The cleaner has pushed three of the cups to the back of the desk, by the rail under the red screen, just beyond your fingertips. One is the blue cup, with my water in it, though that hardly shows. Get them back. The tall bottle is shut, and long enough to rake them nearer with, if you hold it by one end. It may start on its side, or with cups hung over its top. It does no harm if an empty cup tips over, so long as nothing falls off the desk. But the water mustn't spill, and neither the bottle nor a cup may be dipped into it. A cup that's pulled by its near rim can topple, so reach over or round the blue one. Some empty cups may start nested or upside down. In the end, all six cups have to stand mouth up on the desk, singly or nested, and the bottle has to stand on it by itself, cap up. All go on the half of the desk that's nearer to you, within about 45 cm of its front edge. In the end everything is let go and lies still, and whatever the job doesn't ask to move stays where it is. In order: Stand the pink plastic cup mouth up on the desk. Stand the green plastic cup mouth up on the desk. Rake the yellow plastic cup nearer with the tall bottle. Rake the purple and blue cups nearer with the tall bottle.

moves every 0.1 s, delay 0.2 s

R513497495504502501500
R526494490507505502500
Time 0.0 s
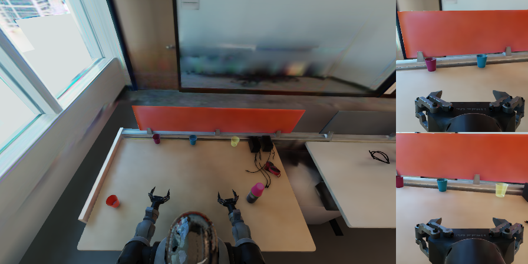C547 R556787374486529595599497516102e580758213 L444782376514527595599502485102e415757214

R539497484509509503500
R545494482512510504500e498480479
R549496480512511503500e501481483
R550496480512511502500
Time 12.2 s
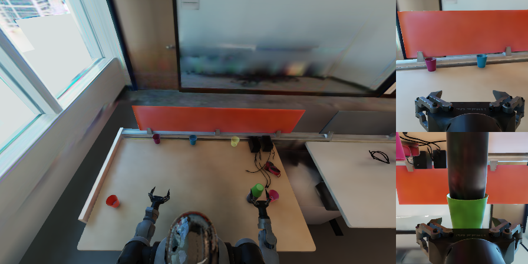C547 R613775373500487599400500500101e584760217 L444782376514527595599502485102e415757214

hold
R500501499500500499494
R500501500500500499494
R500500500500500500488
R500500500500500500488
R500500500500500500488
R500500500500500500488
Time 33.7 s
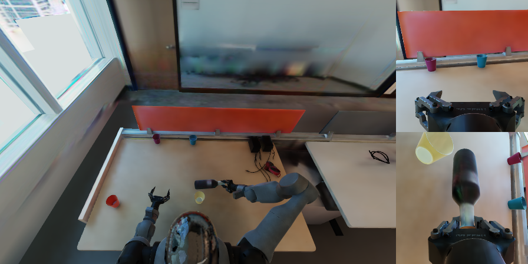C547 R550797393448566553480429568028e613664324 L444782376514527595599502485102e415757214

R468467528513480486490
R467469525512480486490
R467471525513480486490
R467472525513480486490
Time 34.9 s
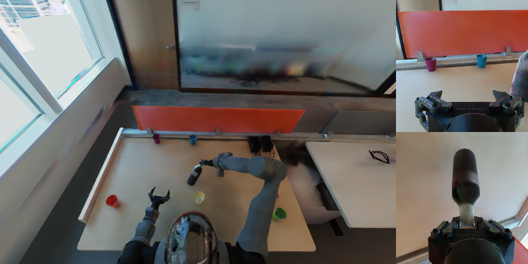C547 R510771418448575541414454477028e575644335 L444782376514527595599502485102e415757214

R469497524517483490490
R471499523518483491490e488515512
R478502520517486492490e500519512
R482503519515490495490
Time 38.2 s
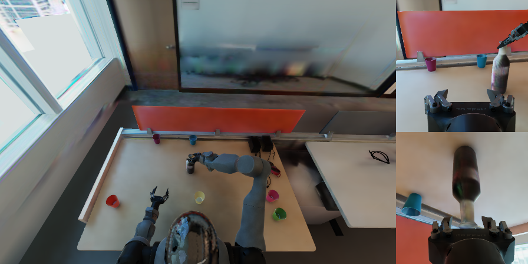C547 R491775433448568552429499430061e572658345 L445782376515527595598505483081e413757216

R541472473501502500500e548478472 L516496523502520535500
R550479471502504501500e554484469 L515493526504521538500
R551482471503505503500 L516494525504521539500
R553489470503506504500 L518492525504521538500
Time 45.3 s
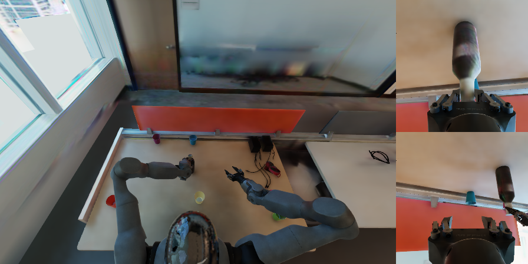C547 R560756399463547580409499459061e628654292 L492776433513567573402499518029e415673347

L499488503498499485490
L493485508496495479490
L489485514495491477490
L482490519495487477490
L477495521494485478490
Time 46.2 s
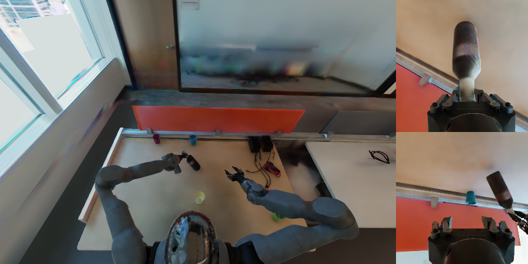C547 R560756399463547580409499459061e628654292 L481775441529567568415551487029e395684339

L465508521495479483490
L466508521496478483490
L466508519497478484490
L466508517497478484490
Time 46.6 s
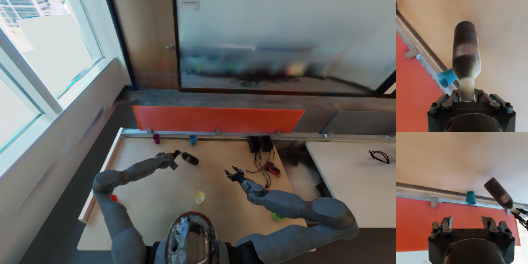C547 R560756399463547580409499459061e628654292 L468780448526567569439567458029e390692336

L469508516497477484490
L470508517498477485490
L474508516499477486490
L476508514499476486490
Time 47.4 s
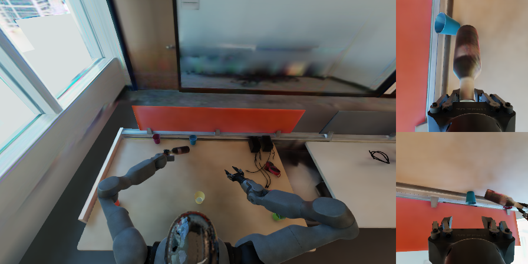C547 R560756399463547580409499459061e628654292 L445792457506569572511572431029e390708335

L501503511502479489490e525467526
L500499513503479492490
L501497514503479494490
L507499512503482494490e531491519
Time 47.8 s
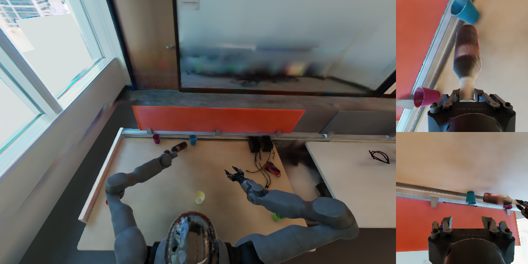C547 R560756399463547580409499459061e628654292 L445797460494570571546565440029e398707341

L512498512503485495490
L511498512503487496490
L512500511503488497490
L512502511503489497490
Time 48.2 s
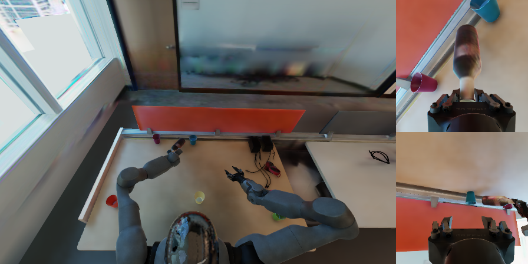C547 R560756399463547580409499459061e628654292 L449799462482570569565561455029e411705348

L509502511502491498490
L505503510502493499490e527496509
L500499509502496500490e516493506
L496493508
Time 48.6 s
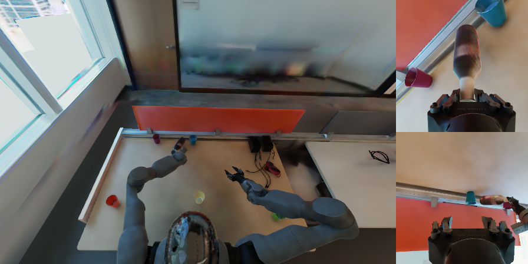C547 R560756399463547580409499459061e628654292 L455803464476571566574558465029e421709351

L495491507
L497492505
L497493505
L497493505
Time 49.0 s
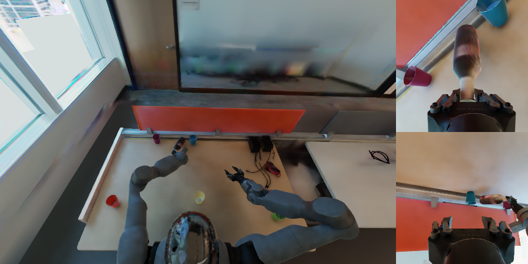C547 R560756399463547580409499459061e628654292 L456803465475571566574558466029e425707352

L498495504
L499496503
L499498502
hold
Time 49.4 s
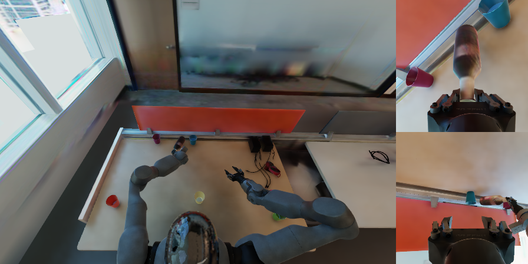C547 R560756399463547580409499459061e628654292 L455802466474570567574559467029e425707352

hold
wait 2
L507508504
L515515508502500499490
L521520510502500498490
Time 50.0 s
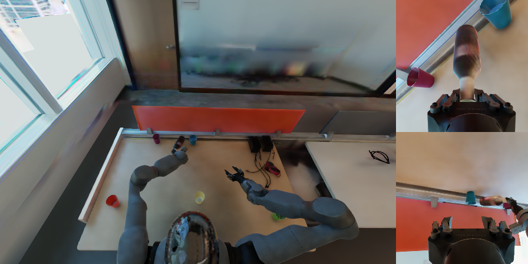C547 R560756399463547580409499459061e628654292 L455802467474569567574559468029e426708352

L519520510502500498490e530511503
L515511509e525505503
L512506505501500500490
L512504503501502499490
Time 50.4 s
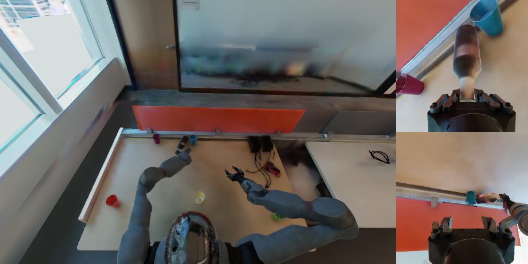C547 R560756399463547580409499459061e628654292 L464808470477568570576558469029e435712353

L512503501500504500490
L515502501499506500490
L519501501499507500490
L520501503500509500490
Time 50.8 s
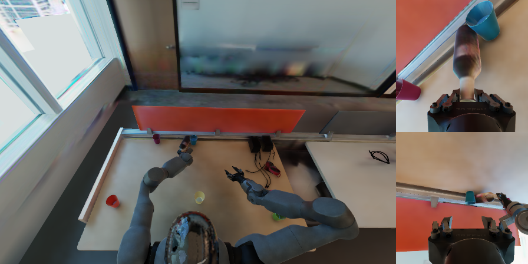C547 R560756399463547580409499459061e628654292 L468809472479567571575558467029e439713353

L519501504500511500490
L518501507500515500490
L517500510500517500490
L510500513500518501490
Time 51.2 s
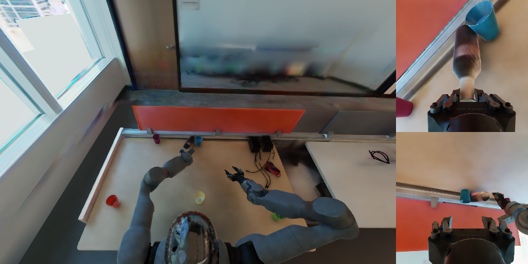C547 R560756399463547580409499459061e628654292 L476809474491567573569557456029e440712353

L507500517500519501490
L506500516500518500490
L507500514500517500490
L515501504500516500490
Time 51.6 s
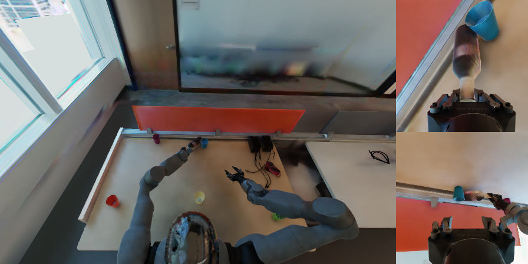C547 R560756399463547580409499459061e628654292 L482809479512567573554558438029e440711353

L519500498500514500490
L524501491500513500490
L525502488500513500490
L530502485499513500490
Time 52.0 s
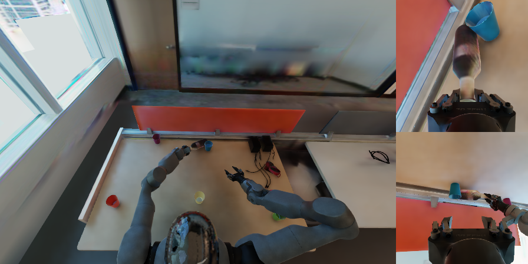C547 R560756399463547580409499459061e628654292 L489809480528567569538558428029e442712353

L530501486499511500490e500503499
L534500486499512499490e502506499
L537502484499513497490
L532502484499512499490
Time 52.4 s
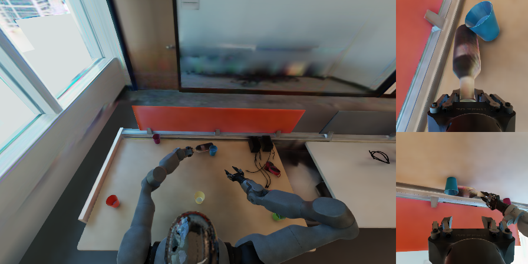C547 R560756399463547580409499459061e628654292 L500809475539568562522559422029e443712353

L531501483499512500490
L530501480500513500490
L528501479500513499490
L521501474499512499490
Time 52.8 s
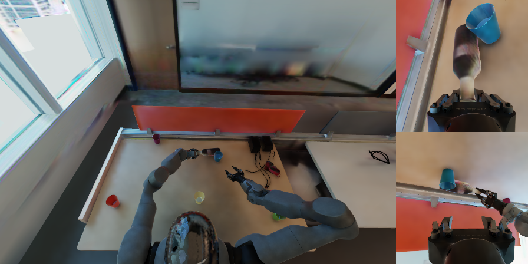C547 R560756399463547580409499459061e628654292 L513809468551567553508558419029e445713353

L516501471499510500490
L511501465499507500490e470487500
L510502459499504499490e463487498
L512502451497503497490
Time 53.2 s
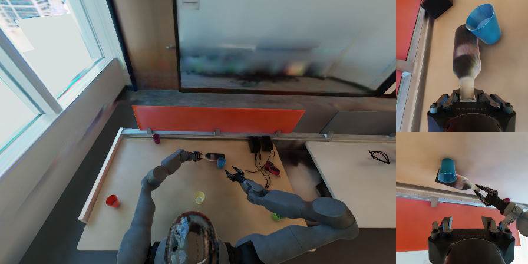C547 R560756399463547580409499459061e628654292 L519809458558568545494559419029e441709354

L514502447497503498490
L511502448
L508503448
L508503447e473494493
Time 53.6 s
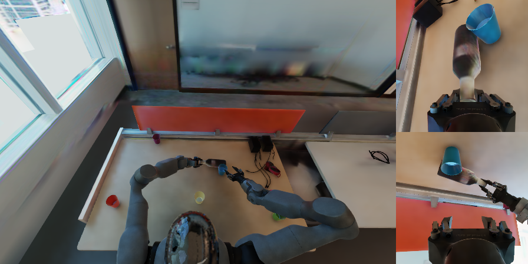C547 R560756399463547580409499459061e628654292 L520809442560567543493559419029e427703353

L508502447e475497492
L508501451
L508501454
L506501461
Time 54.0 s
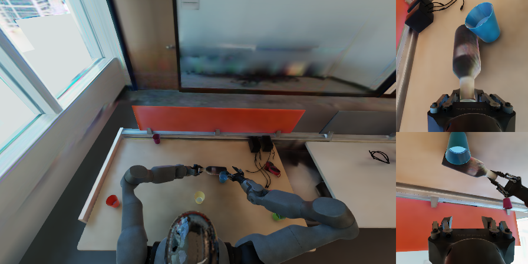C547 R560756399463547580409499459061e628654292 L520809424560567543493558419029e417700350

L504501465
L504501471
L504501476
L503501482
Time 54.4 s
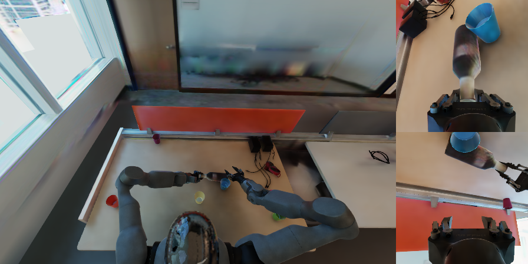C547 R560756399463547580409499459061e628654292 L521809411560567543492558419029e412699349

L502501486
L501501491
L501501495
L501501497
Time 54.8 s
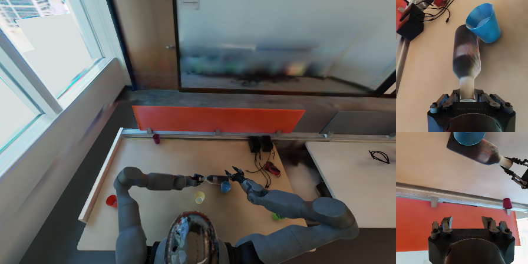C547 R560756399463547580409499459061e628654292 L521809405561567542492558419029e410698348

L501500498
L501500498
L501501498
L501501498
L501501498
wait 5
L492495513
L484490526501499499490
L463484535504488495490
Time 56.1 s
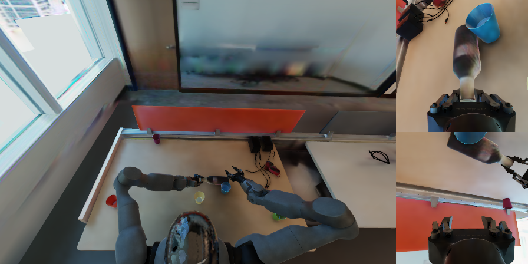C547 R560756399463547580409499459061e628654292 L521810404561568541492557418029e409698347

L448483533504479492490
L442489520502478492490
L445489512502481493490
L443489510502482494490
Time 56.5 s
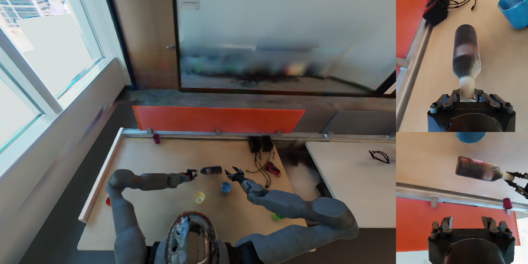C547 R560756399463547580409499459061e628654292 L505804417556561556513560421029e400698342

L441489510501483495490
L441491508501484496490
L441491508502484496490e473505471
L440492507501484497490e475505471
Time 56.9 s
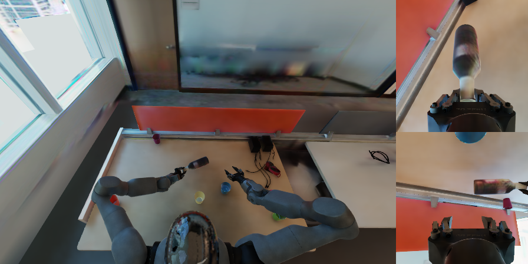C547 R560756399463547580409499459061e628654292 L480800423544555571539559429029e386700332

L439493508500484497490
L440492509501485497490
L439493509501485498490
L438495509501485498490
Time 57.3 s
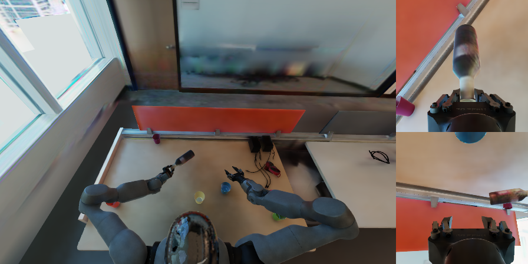C547 R560756399463547580409499459061e628654292 L454797427528553580557558441029e376701321

L437495511501486498490
L436496513501486499490
L436496515500485499490
L437496516500485499490
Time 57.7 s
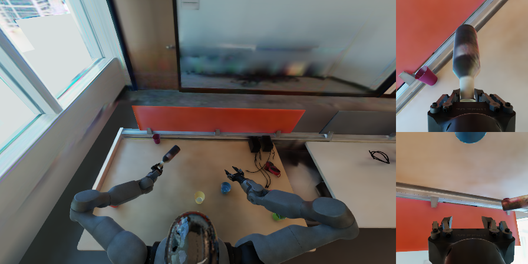C547 R560756399463547580409499459061e628654292 L429796431512552584570556455029e370700314

L435496518500486500490
L436498520500486501490
L437499522499487501490
L443500524498488502490
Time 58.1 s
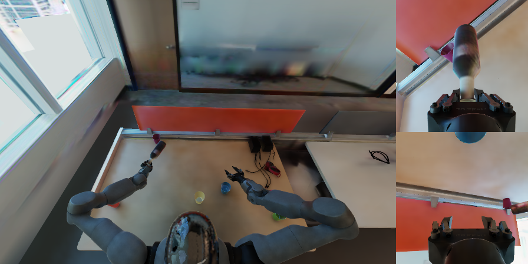C547 R560756399463547580409499459061e628654292 L404795438495554584579554470029e369700312

L447500526498489503490
L455502528498491503490
L459504528497492503490
L466505528496494504490
